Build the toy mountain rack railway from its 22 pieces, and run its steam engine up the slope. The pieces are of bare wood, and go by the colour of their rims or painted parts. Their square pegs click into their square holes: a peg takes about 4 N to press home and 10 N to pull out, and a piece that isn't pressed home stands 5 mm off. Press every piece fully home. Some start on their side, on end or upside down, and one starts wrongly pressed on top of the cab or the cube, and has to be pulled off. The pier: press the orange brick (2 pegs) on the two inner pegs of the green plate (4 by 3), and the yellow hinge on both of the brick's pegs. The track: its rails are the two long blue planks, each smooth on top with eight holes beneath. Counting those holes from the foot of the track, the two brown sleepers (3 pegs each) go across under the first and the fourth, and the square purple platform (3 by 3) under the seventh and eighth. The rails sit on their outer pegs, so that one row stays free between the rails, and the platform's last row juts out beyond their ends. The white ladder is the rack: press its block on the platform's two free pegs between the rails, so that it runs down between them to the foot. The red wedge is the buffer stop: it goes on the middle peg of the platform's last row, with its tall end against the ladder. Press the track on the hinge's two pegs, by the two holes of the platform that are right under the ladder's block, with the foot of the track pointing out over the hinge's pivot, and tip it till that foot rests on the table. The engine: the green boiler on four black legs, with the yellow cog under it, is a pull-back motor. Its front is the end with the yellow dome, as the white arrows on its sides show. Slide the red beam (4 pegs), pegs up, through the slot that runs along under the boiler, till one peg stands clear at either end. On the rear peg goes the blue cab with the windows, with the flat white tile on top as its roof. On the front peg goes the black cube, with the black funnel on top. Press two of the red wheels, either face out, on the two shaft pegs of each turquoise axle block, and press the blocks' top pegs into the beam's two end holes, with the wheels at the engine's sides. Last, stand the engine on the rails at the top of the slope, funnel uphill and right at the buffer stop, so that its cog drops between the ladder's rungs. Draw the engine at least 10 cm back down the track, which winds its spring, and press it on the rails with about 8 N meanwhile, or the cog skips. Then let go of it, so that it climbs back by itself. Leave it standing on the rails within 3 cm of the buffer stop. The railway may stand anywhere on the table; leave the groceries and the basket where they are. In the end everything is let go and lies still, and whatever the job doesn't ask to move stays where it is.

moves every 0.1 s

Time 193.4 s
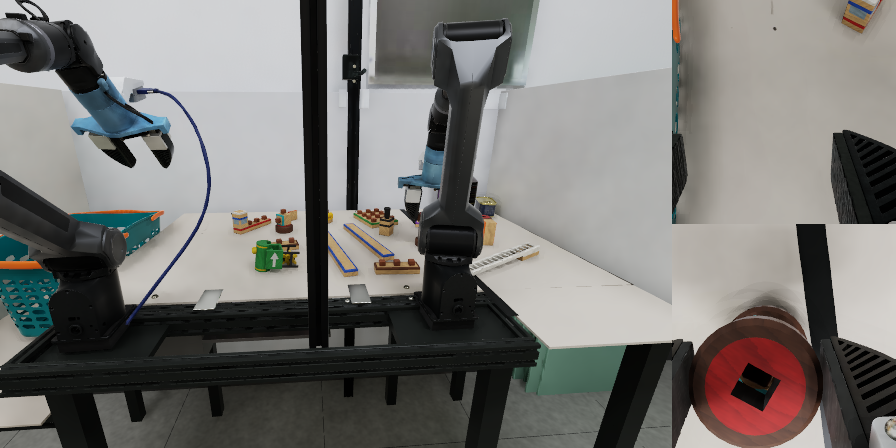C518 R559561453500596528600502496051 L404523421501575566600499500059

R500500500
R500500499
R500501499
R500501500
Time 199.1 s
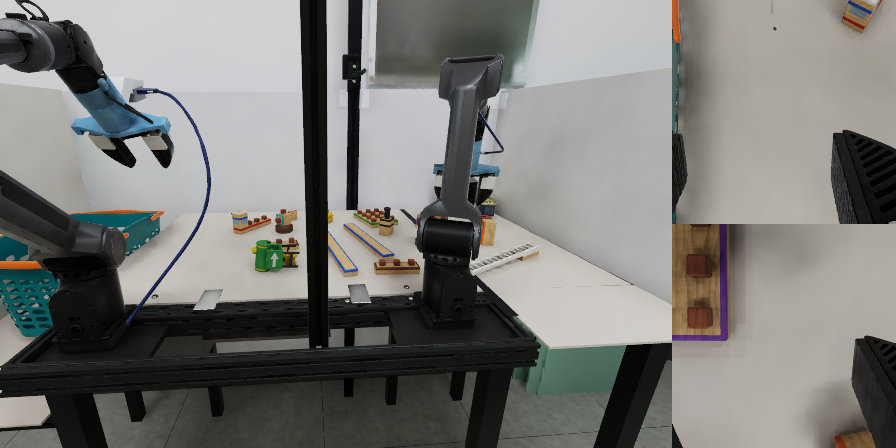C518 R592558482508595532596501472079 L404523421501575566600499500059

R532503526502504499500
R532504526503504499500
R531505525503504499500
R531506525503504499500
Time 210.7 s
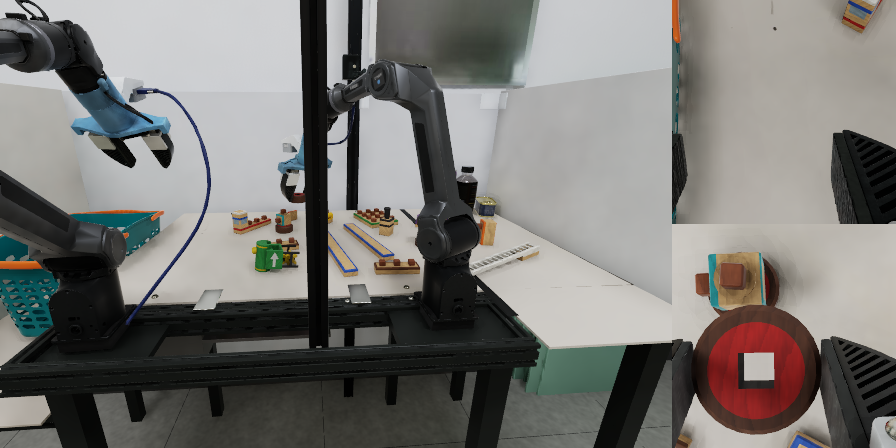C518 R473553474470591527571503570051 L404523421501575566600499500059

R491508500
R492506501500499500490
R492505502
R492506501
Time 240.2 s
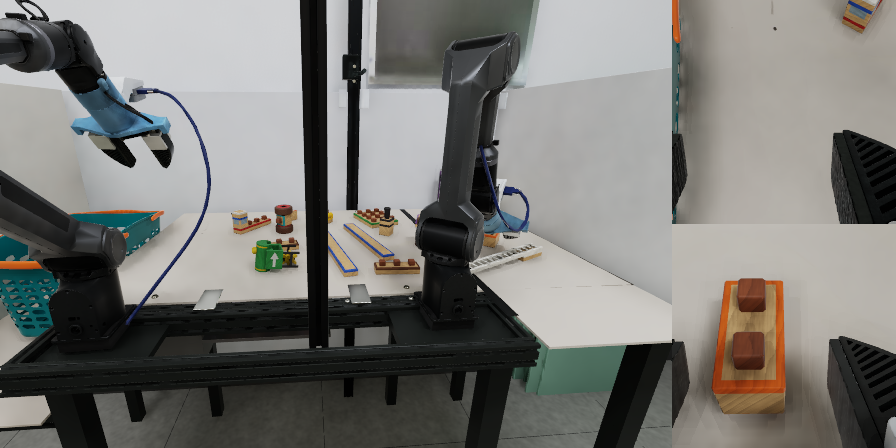C518 R602570451548553570582500443058 L404523421501575566600499500059

R503487506483500507500
R501491505480500509500
R501496504480500512500
R499498504480500513500
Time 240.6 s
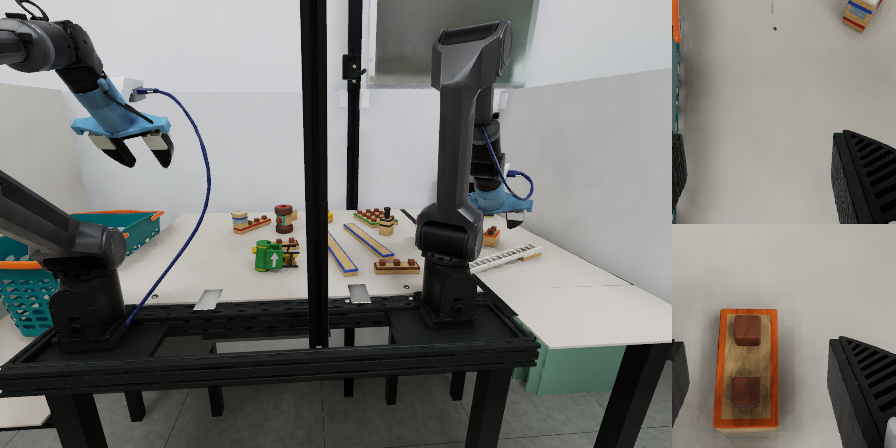C518 R605565453544569558582496443058 L404523421501575566600499500059

R498500504481501515500
R498501503481501515500
R498505502481500515500
R497508500481500516500
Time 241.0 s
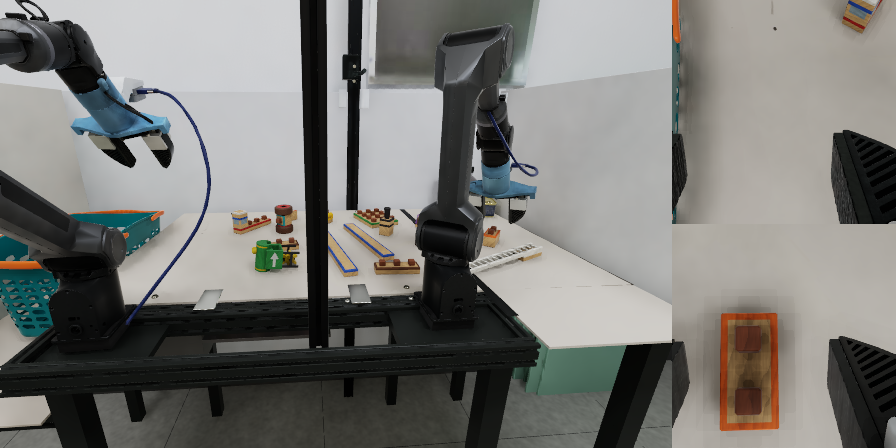C518 R606562456531586540582497443058 L404523421501575566600499500059

R496511500482500516500
R495512499482500516500
R495511498488500512500
R495508497493500507500
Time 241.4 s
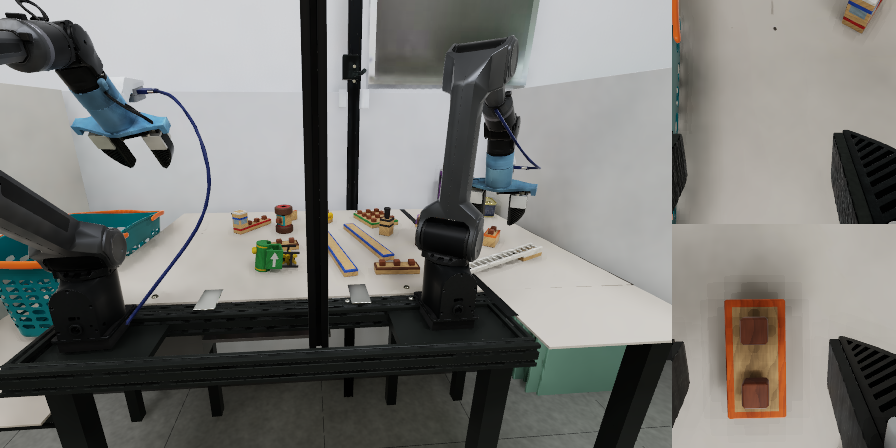C518 R606564456519595526582500442058 L404523421501575566600499500059

R496506498497500504500
R497505499
R498505500
R498505500
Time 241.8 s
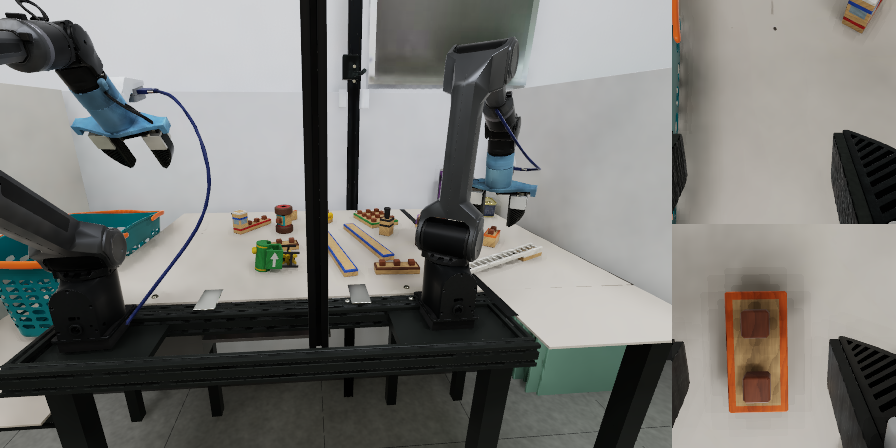C518 R605565456517595525582500442058 L404523421501575566600499500059

R498503500
hold
hold
hold
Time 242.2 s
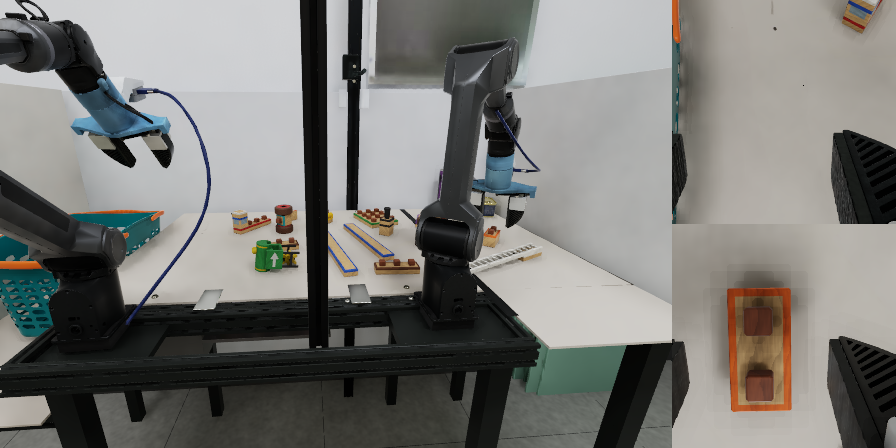C518 R605565456516596524582501442058 L404523421501575566600499500059

hold
R500508501
R500514502500499500500
R500517502
R499513501
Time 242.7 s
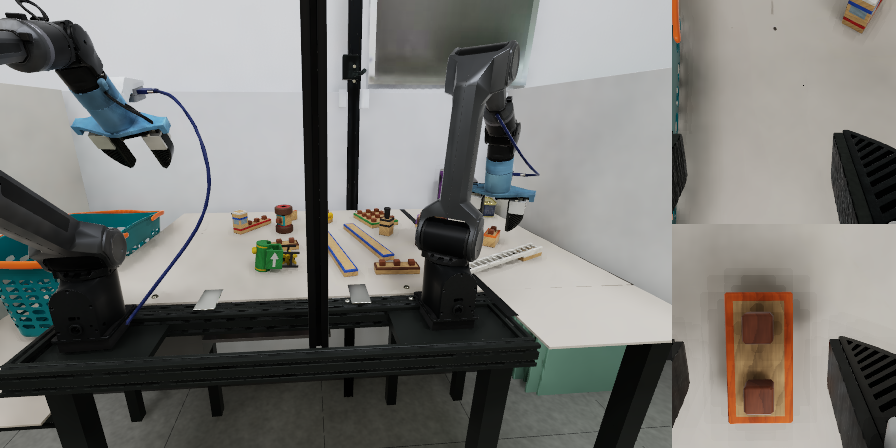C518 R605568456515596524582501443058 L404523421501575566600499500059

R499512500
R499511501
R499512501
R498512500
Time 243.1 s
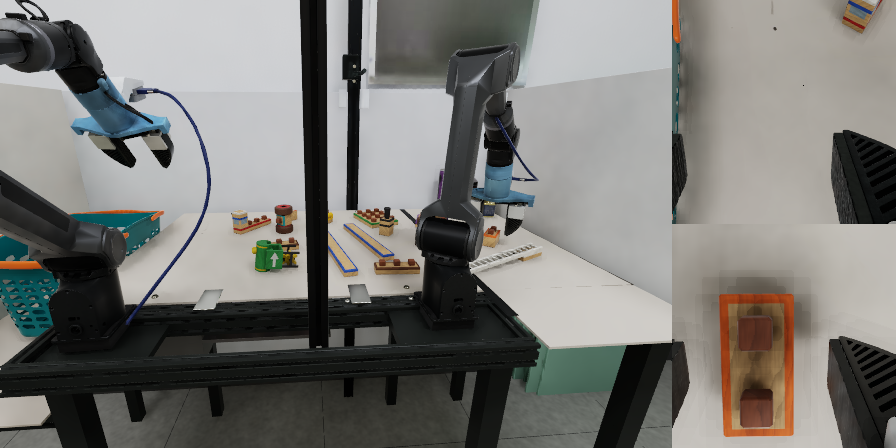C518 R605571456516596524582501443058 L404523421501575566600499500059

R498512500
R498512500
R498510500
R498506500
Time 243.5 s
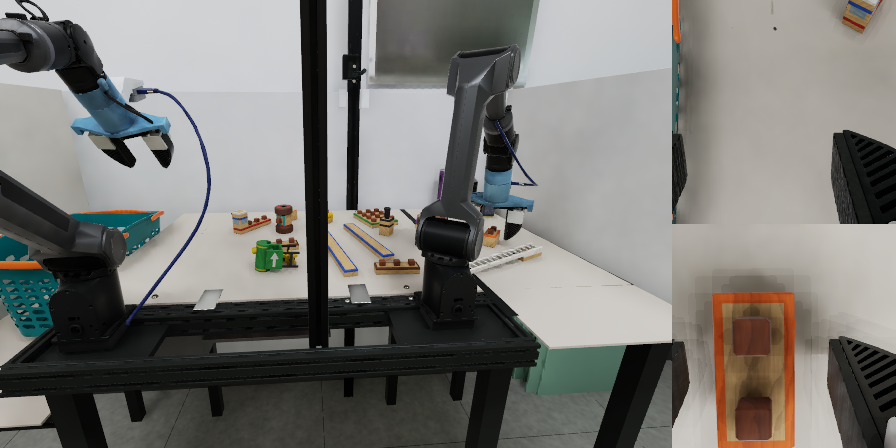C518 R605574456516596524582501443058 L404523421501575566600499500059

R498504500
R498503500
R497503500
R497503500
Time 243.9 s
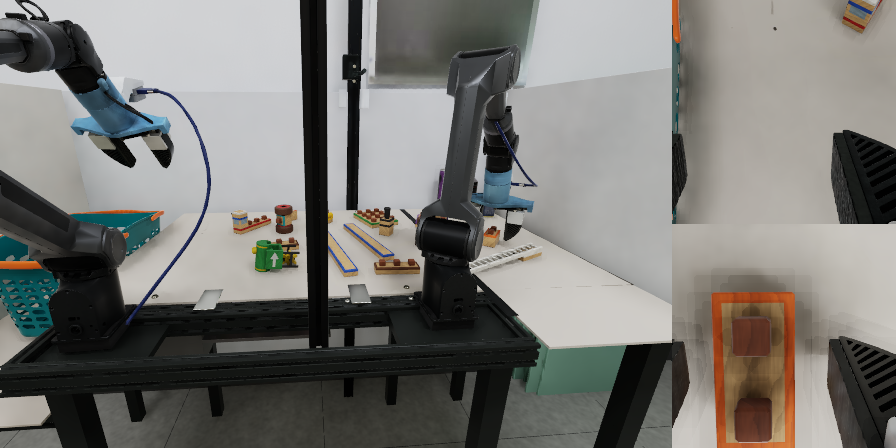C518 R605574456516596524582501443058 L404523421501575566600499500059

R498502500
hold
hold
hold
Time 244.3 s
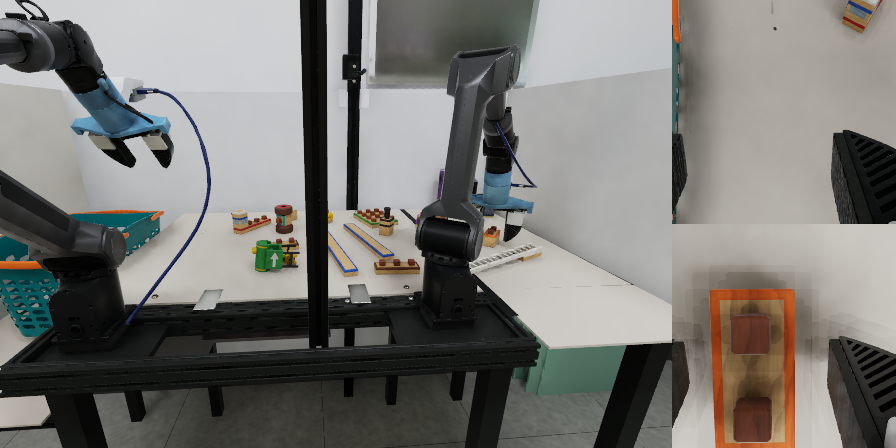C518 R605575456516596524582501443058 L404523421501575566600499500059

R500500500500500500460
R500500500500500500460
R500500500500500500460
R500500500500500500470
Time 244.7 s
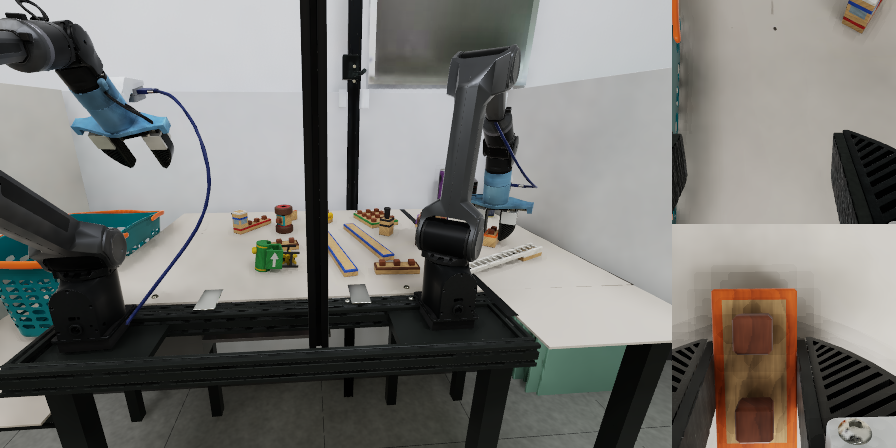C518 R605575456516596524582501443031 L404523421501575566600499500059

R500500500500500500469
R500500501501500499469
hold
hold
hold
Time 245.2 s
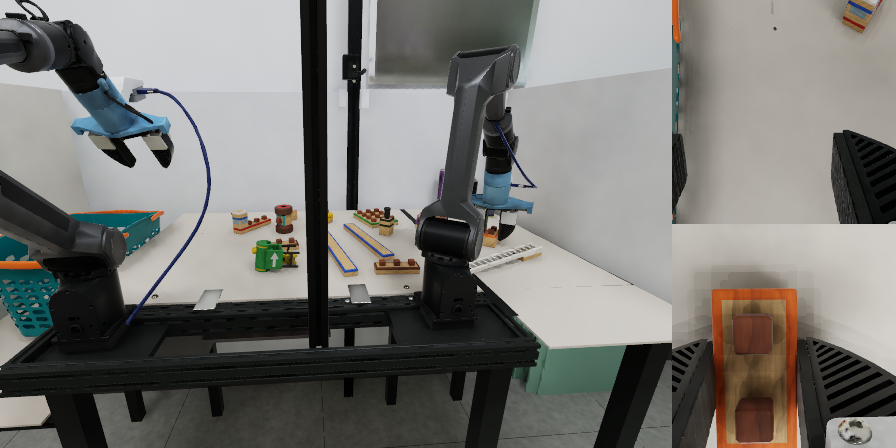C518 R605575456516596524582501443031 L404523421501575566600499500059

hold
R493488510502497498490
R487475520504493497490
R479473529505490497490
R477475533504488497490
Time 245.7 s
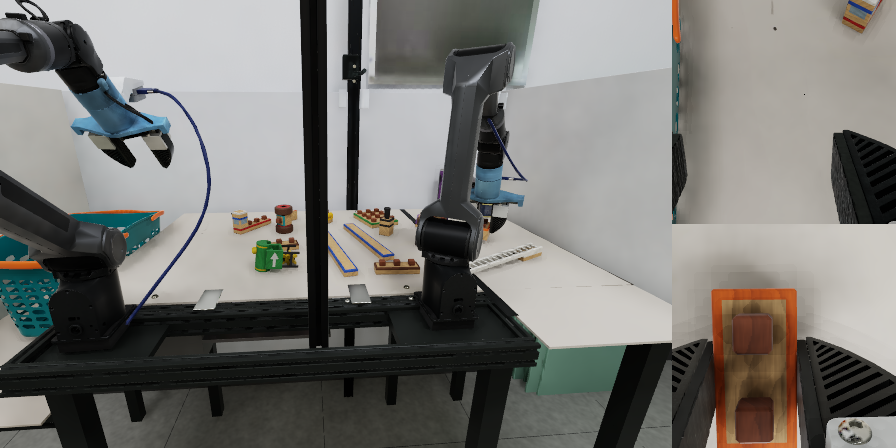C518 R600571462516594529586501449031 L404523421501575566600499500059

R475479534503488498490
R473482532501486498490
R472485531500485499490
R470488530499484499490
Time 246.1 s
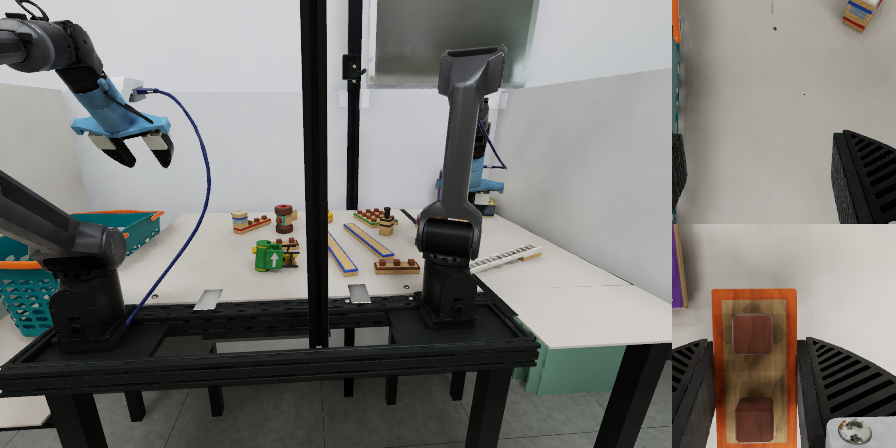C518 R591566473514593534593500463031 L404523421501575566600499500059

R480493520498489500490
R478494519498490500490
R474493521498488500490
R470492525498486500490
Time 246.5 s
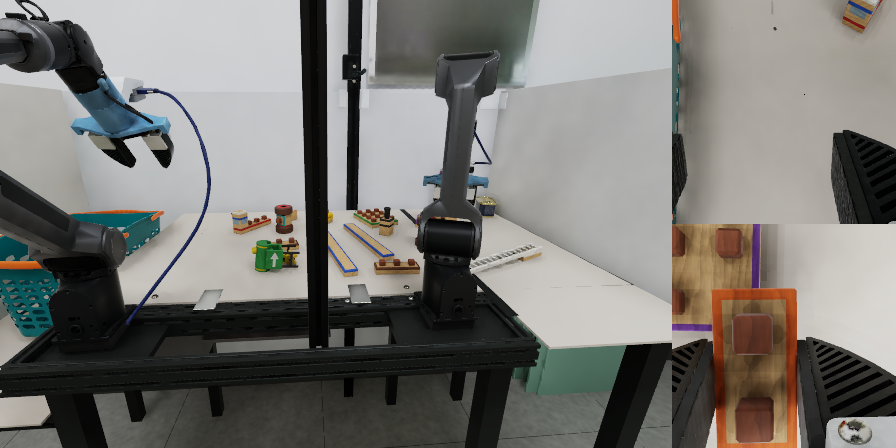C518 R583564481509593535597499476031 L404523421501575566600499500059

R477493518499489500490
R475493517499490500490
R471494519499489501490
R467493523498487500490
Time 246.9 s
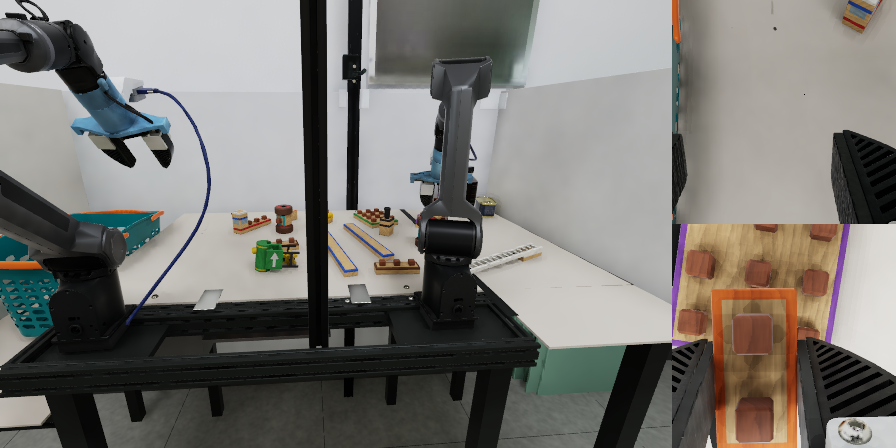C518 R574563488505593535599499488031 L404523421501575566600499500059

R475494516499490500490
R474495515498489500490
R470495516498488500490
R465494519498486500490
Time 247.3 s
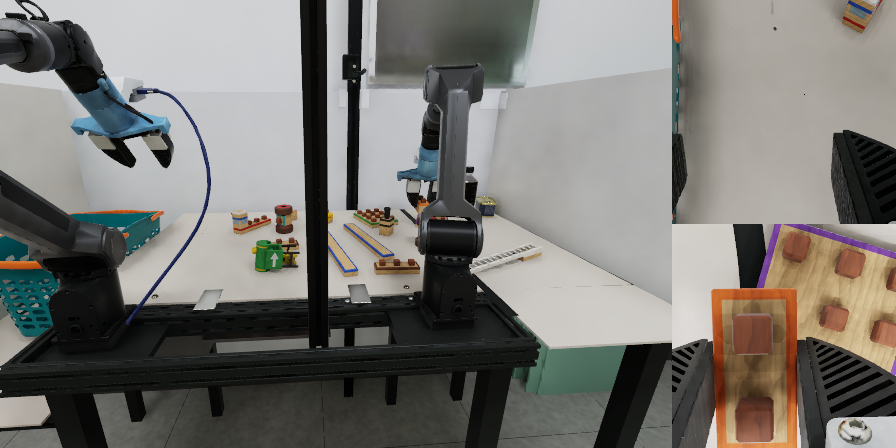C518 R565563494501594535600499501031 L404523421501575566600499500059

R473495513499490500490
R471496512499490500490
R468496513498488500490
R463496516498486500490
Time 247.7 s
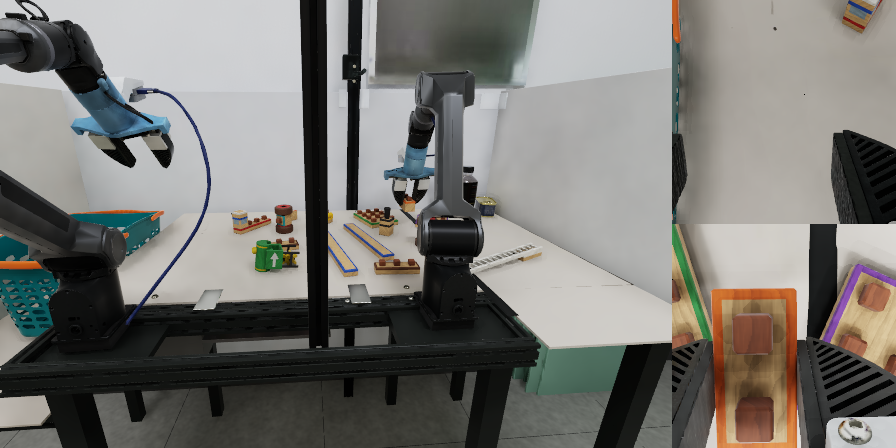C518 R554562499496594534599499514031 L404523421501575566600499500059

R472496511498489500490
R471498509498489500490
R471499508497489500490
R471499509497489500490
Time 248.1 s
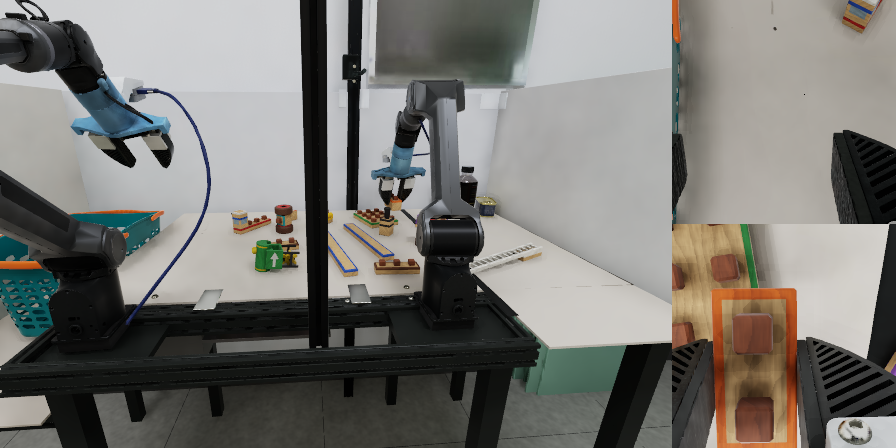C518 R545563503492595532597499526031 L404523421501575566600499500059

R473498507498489500490
R482498504498493500490
R487500502498495500490
R490502501498496500490
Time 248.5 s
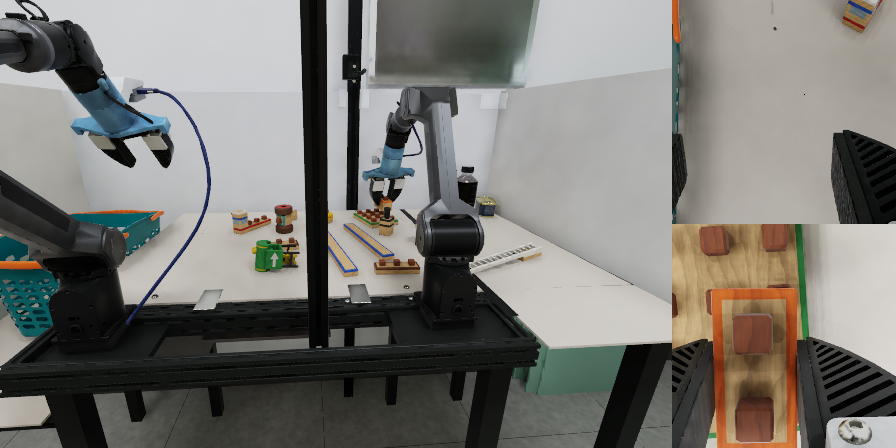C518 R538564505490595530594500533031 L404523421501575566600499500059

R491503501498496500490
R491502501498496500490
R491501501499497501490
R491501501499497501490
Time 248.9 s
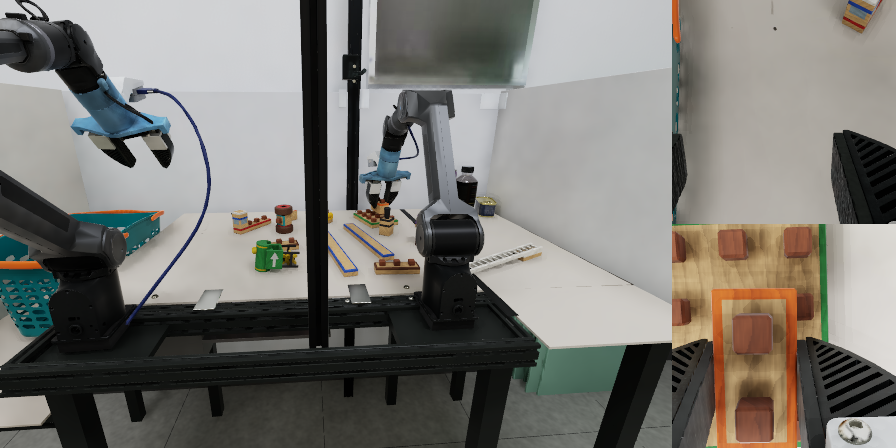C518 R535567505489595528593500536031 L404523421501575566600499500059

R492501501499497500490
R493501501499497500490
R495498501
R498496501
